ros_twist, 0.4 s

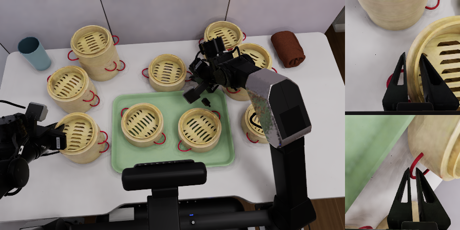R 464 -111 30, 42 46 -78, 52 59 62, 7. L 285 308 88, 72 -21 -66, -29 -96 -1, 16. Camera -31 -15 832, 41 -1 -91, -7 -100 -2

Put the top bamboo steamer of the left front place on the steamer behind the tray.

right_twist: {linear: {x: 0.003, y: 0.000, z: 0.005}, angular: {x: 0.00, y: -0.01, z: 0.00}}
right_gripper: {position: 0.000}
left_twist: {linear: {x: -0.003, y: 0.002, z: 0.062}, angular: {x: 0.00, y: 0.00, z: -0.01}}
left_gripper: {position: 0.000}
